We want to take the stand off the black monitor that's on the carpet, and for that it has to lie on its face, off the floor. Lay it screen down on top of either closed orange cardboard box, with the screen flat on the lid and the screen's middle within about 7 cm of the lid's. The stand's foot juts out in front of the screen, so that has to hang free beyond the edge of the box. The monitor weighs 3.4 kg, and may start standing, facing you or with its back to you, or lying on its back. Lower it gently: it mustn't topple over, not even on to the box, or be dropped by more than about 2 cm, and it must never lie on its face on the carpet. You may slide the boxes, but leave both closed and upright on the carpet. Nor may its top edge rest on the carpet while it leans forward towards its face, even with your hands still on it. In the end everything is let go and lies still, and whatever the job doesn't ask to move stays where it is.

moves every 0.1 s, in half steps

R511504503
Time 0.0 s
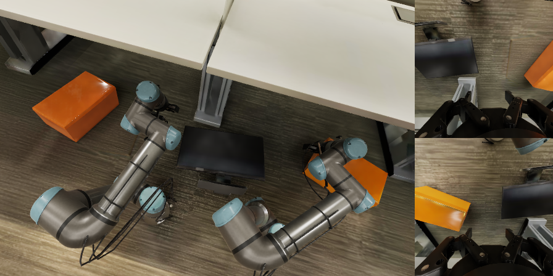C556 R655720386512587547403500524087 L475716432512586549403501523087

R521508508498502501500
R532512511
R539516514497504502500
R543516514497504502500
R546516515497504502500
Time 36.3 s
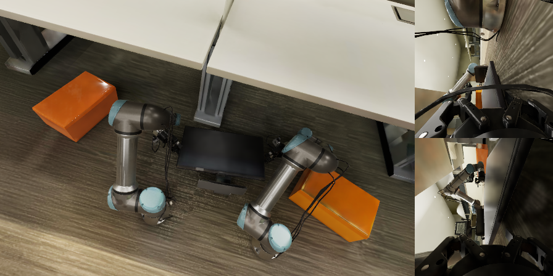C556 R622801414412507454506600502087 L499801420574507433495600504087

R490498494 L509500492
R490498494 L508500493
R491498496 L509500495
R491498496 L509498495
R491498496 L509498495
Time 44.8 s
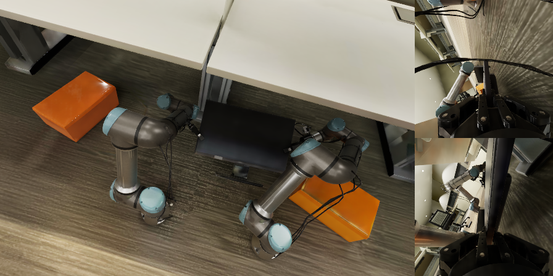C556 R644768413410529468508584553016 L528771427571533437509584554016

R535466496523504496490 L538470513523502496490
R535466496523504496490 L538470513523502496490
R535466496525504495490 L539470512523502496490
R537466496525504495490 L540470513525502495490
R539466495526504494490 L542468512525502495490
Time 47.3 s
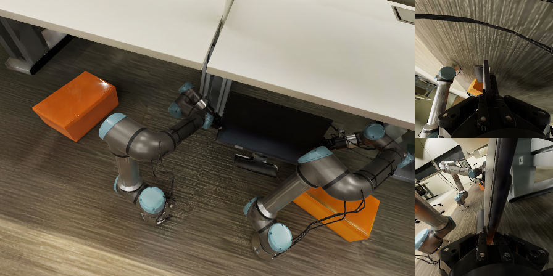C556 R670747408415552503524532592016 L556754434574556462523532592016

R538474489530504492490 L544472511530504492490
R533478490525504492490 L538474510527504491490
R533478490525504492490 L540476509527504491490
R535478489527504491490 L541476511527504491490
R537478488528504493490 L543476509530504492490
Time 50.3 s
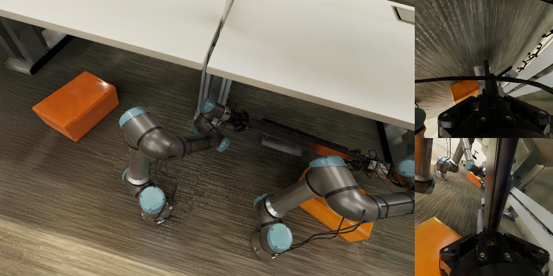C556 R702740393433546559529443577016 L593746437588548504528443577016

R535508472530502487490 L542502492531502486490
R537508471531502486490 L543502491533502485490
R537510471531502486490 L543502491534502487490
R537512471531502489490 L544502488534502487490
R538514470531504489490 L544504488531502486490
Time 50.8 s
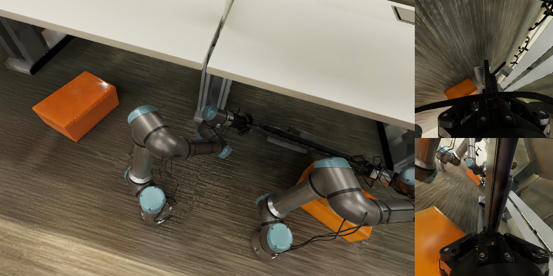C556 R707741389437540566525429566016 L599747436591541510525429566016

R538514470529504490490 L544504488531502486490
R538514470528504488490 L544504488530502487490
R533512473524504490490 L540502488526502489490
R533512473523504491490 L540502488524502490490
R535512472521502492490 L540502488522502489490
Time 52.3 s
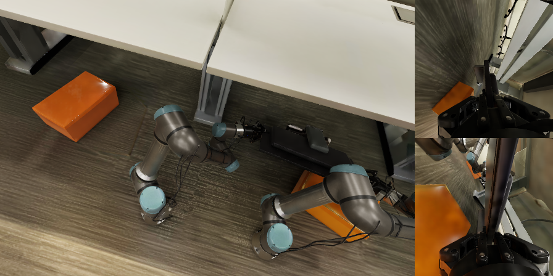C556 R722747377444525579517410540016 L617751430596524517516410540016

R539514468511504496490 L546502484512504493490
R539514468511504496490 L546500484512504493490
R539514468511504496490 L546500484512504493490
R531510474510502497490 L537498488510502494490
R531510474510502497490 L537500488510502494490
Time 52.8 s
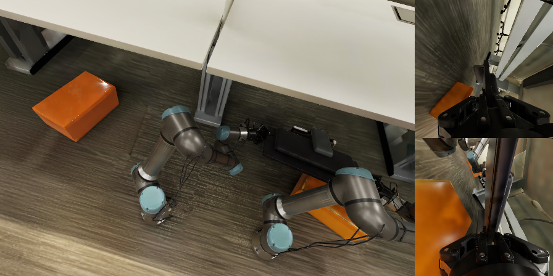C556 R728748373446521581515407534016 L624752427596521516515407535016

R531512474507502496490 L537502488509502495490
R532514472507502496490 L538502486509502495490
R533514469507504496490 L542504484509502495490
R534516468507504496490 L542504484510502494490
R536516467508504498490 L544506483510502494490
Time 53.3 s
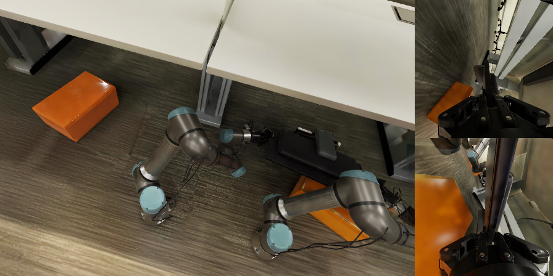C556 R732750369448519583514406530016 L629753425597519516513406531016

R536516467508504498490 L544506483510504494490
R536516467508504498490 L545506482510504494490
R529512474506502499490 L534502487507502496490
R529512474505502497490 L534502487507502496490
R529512474505502497490 L536502486507502496490
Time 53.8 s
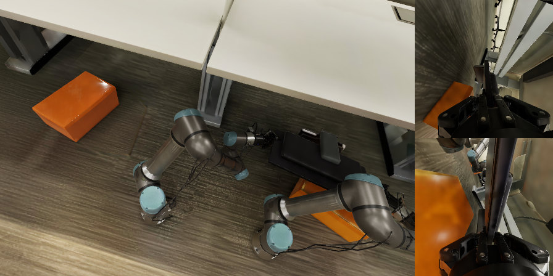C556 R737753365449517584513404527016 L635755423597517515512404527016

R532514472507502496490 L538504486507502496490
R533516469507504496490 L542506484509504495490
R534516468508504498490 L544506483509504495490
R536516467508504498490 L544508483509504495490
R536516467508504498490 L545508482509504495490
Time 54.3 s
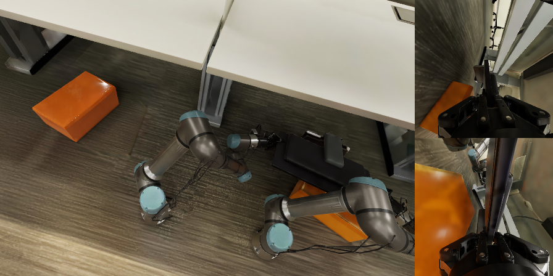C556 R742755361451514586512403523016 L641757420598515514511403523016

R536516467508504498490 L544508481509502495490
R529514474505502497490 L536504486507502496490
R529512474505502497490 L536504486507502496490
R528514472505502497490 L536504486506502494490
R531514470507502496490 L537504485508502493490
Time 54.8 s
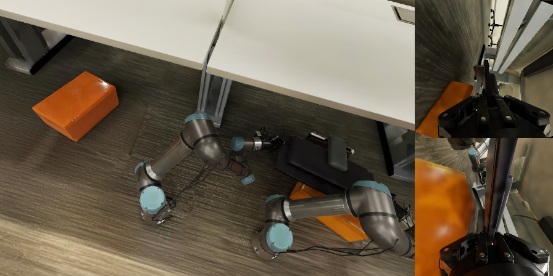C556 R747757357452512587510402520016 L647759418598513513510402520016

R532516467507504496490 L541506483508504493490
R533516466507504496490 L543506482508504493490
R535516465507504496490 L543506482509504495490
R536516467508504498490 L544506481509504495490
R536516467508504498490 L544506481509502495490
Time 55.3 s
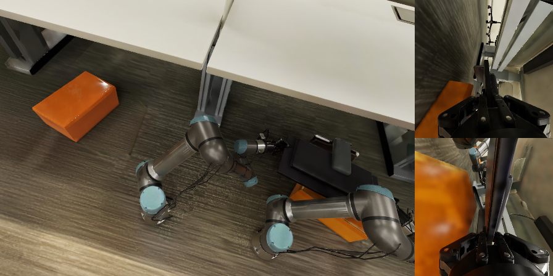C556 R752759352454510588509402516016 L653760415599510511508402516016

R529512474506502499490 L536502486507502496490
R529512474505502497490 L536504486506502494490
R528512472505502497490 L536504486506502494490
R529514471507502496490 L537506485508502493490
R532516467507504496490 L541506483508502493490
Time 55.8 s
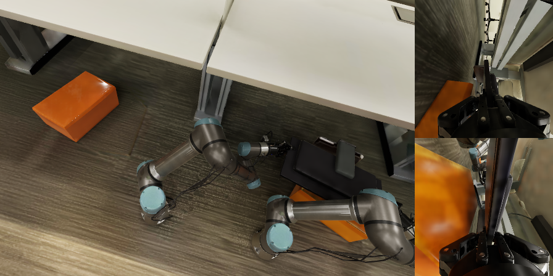C556 R756761348455508589507401512016 L658762413599508510507401513016

R533516466507504496490 L543506482508504493490
R533516466507504496490 L543506482508504493490
R535516465507504496490 L544506481509504495490
R535516465507504496490 L544506481509504495490
R528512472505502497490 L535504484507502496490
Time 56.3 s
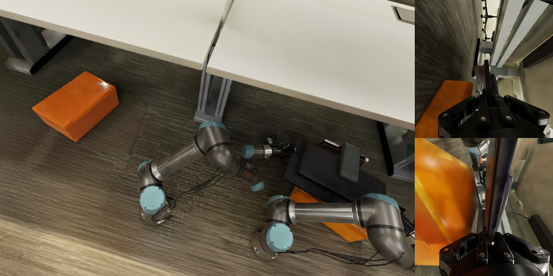C556 R761764344457506590505401509016 L665764410599506509505401509016

R528512472505502497490 L535504484506502494490
R528512472505502497490 L536506486506502494490
R529514471505502497490 L537506485508502493490
R530516468507504496490 L539506484508502493490
R530516468507504496490 L539506484508502493490
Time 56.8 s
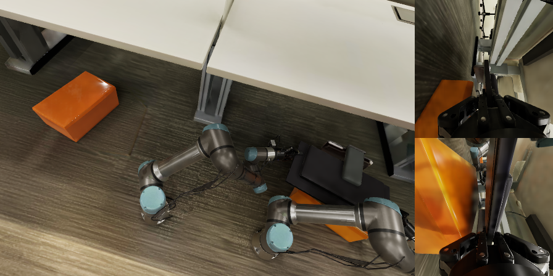C556 R766766340459504591503400506016 L670766407600504508503400506016

R528514469507504496490 L539506484506502494490
R528514472505502497490 L535506484506502494490
R526512473505502497490 L533504485506502494490
R522510475 L530504487504502495490
R521510476503502498490 L528502488504502495490
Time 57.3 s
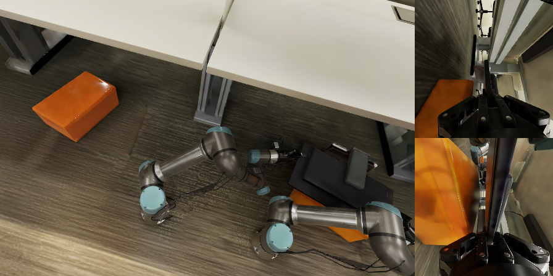C556 R770768336460502592501400503016 L675768405600502506501400503016

R517508481 L523500491504502495490
R515508482 L520500491
R514506485504502500490 L518500492
R512506486 L517498493503502498490
R512506486 L517498493
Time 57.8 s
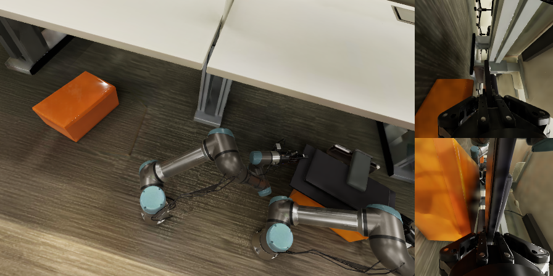C556 R772769334461501592501400501016 L678769404600500506500400501016

R511506487 L515498494
R511506487 L515500494503502498490
R509504488 L513500495
R509504488502502499490 L511500496
R507502489 L510498497
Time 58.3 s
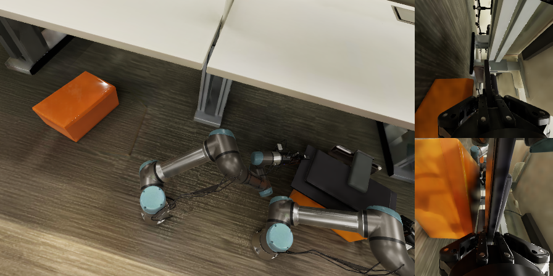C556 R774770332461500592501400500016 L680769403600500505500400500016

R506502490 L510498497
R507502491 L510498497
R507502491 L510498497502500496490
R507502491 L508498498
R507504491 L508498498
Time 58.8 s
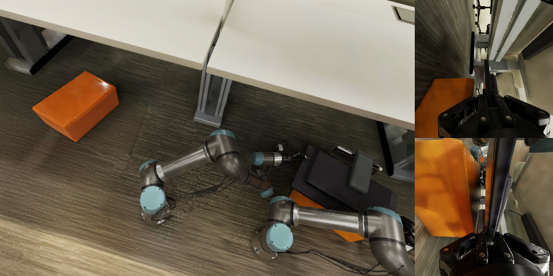C556 R775770332462500592500400500016 L681770402600500505500400500016

R505502492 L507498496
R505504492502500499490 L507496496
R504502491 L507496496
R506502490 L508496498
R504502491 L508496498
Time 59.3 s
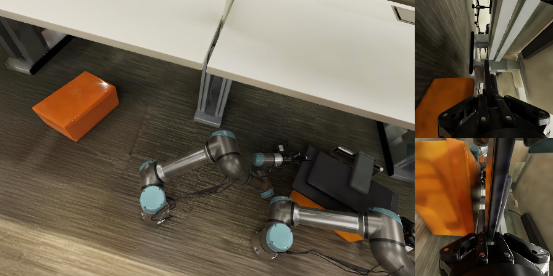C556 R776771331462499592500400499016 L682770402600499504499400499016

R503502493 L506496499
R501502495 L504496500
R501500495 L503494501
R500500496 L503494501
L500494500
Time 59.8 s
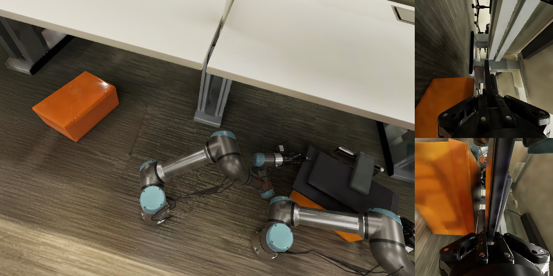C556 R776771330462499592500400499016 L683770401600499504499400499016

L500496500
hold
L500496500
L500496500
L501496502
L499496503
L499496503
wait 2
R500508500 L498506501
R500516500 L498516501
R501524502 L500522500
R501528502 L500528500
R501528502 L500528500
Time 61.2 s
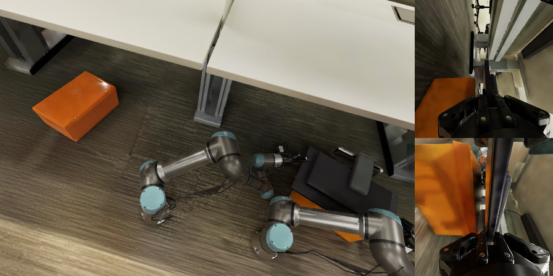C556 R776773330462499592500400499016 L683772401600498505498400499016

R501528502 L500528500
R501526502 L501526502
R501524502 L501524502
R503522501 L501522502
R500520500 L500520500
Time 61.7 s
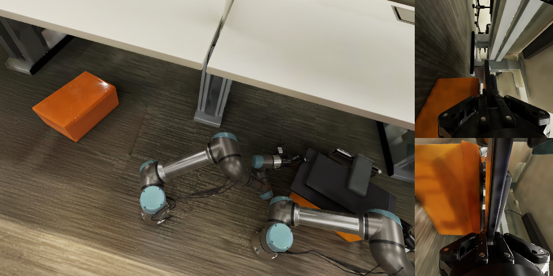C556 R776776330462499592500400499016 L683776402600498505498400499016

R500518500 L500518500501502502490
R500516500 L500516500
R500514500 L500514500
R500512500 L500514500
R503512501 L500512500
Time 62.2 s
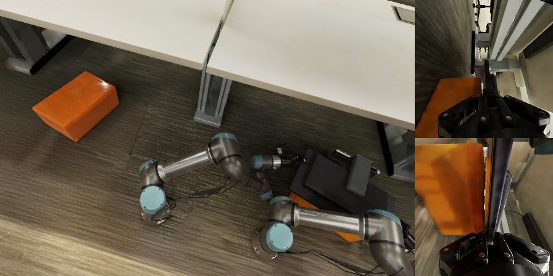C556 R776778330462499592500400499016 L683778402600499504499400499016

R503512501 L500512500
R503510501 L500512500
R501510502 L500510500
R501510502 L500510500
R500510500 L500510500
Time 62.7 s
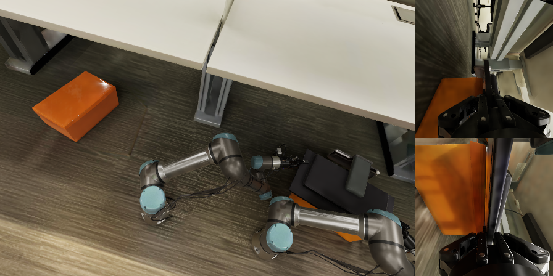C556 R776779330462499592500400499016 L683779402600499504499400499016

R500510500 L498510501
R500510500 L500510500
R501510502 L500510500
R501510502 L500510500
R501510502 L500510500
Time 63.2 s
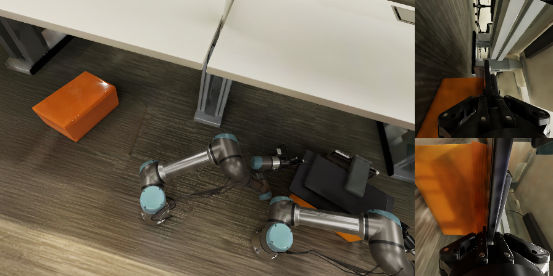C556 R776780330462499592500400499016 L683780402600499504499400499016

R501510502 L500508500
R501510502 L500506500
R502510499 L500506500
R502508499 L500506500
R502508499 L500504500
R500506500
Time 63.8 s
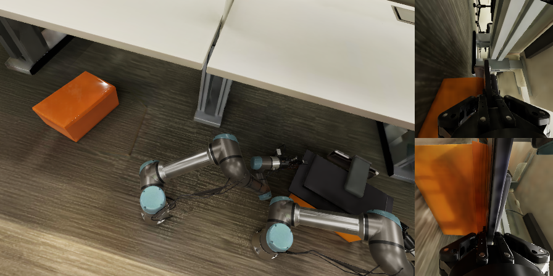C556 R776781330462499592500400499016 L683781402600499504499400499016

R500504500
hold
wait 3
R502500499500500500540 L500498500500500500540
R502500499500500500540 L500498500500500500540
R500500500500500500540 L500498500500500500540
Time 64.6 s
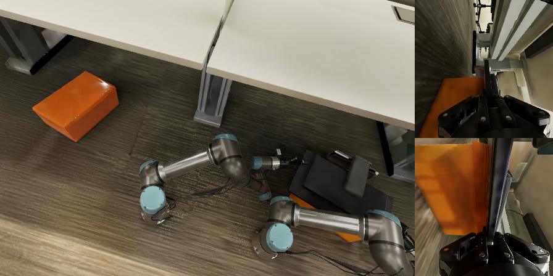C556 R776781330462499592500400499020 L683781402600499504499400499020

R500500500500500500540 L500498500500500500540
R500500500499500498540 L500500500500500500540
R500498500499500498528 L500502500498500501529
R500498500499500498512 L500502500498500501515
R502496499500500500511 L500502500498500501510
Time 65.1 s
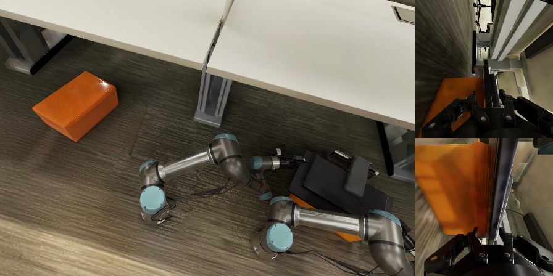C556 R776782330462499592500400499063 L683781402600499504499400499064

R503496501500500500506 L500502500500500500505
R503494501
R503496501
R500498500
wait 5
R506498490 L488504500
R510498478 L476502498
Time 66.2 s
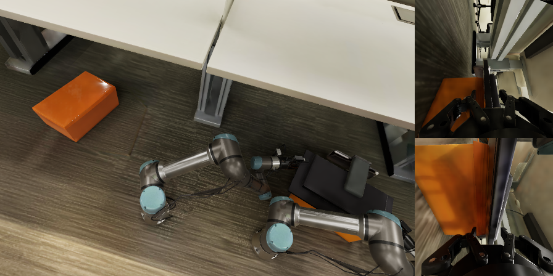C556 R776782330462499592500400499067 L683781402600499504499400499067

R516498467 L464502498
R518500459 L455498499
R517500455 L452494498
R519500454 L451494499
R518500457 L453494500
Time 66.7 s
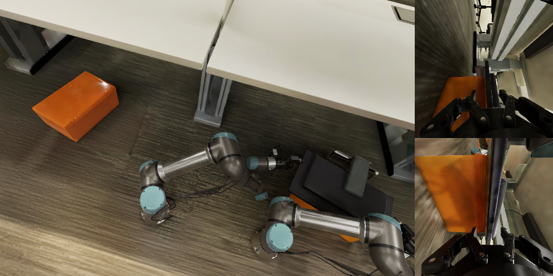C556 R778781324462499592500400499067 L677782401600499504499400499067

R517498458 L455490499
R514496461 L460488498
R514494464 L462486499
R513494467 L465484500
R512492470 L469484499
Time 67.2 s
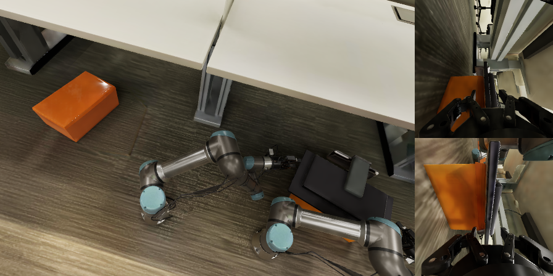C556 R781780319462499592500400499067 L671781401600499504499400499067

R511494472 L471486498
R508494479 L478488499
R508486482 L479478501
R506476483 L481470500
R508468482 L479460501
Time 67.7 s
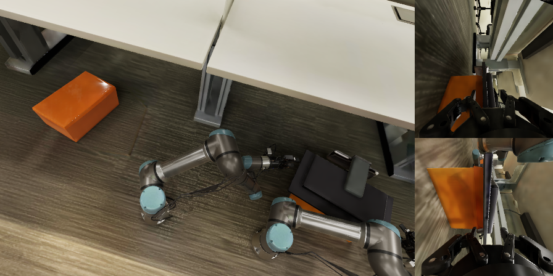C556 R782779315462499592500400499067 L667779401600499504499400499067

R508462482 L479454501
R507468484 L484460500
R505476488 L488470500
R502486492 L493480500
R500494496 L496488500
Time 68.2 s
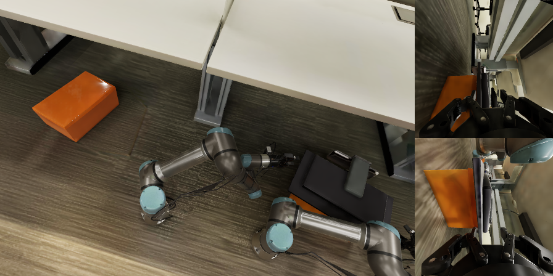C556 R783774314462499592500400499067 L665775401600499504499400499067

L497492499
L498494501
hold
hold
hold
